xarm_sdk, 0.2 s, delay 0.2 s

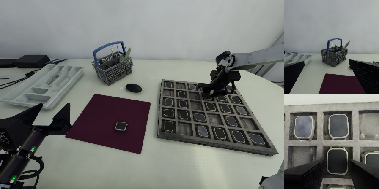R 439 -348 41, 21 -4 -98, -14 -99 1, 39. L 241 296 202, 100 1 -4, 1 -100 2, 88. Camera 32 8 481, 69 1 -73, 1 -100 -1
right.set_servo_cartesian([438.5, -348.4, 40.7, 179.6, -12.3, -8.2])
right.set_gripper_position(374)
left.set_servo_cartesian([241.2, 295.8, 202.1, 155.4, -87.8, 25.0])
left.set_gripper_position(850)

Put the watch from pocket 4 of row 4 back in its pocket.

right.set_servo_cartesian([435.2, -348.4, 37.0, 179.5, -11.9, -8.2])
right.set_gripper_position(265)
